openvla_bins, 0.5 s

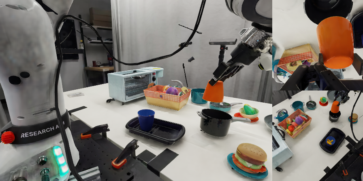R 322 -33 594, -36 67 64, -82 10 -56, 55. Camera 351, -3 -97 -26

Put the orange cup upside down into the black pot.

130 144 131 131 129 130 44
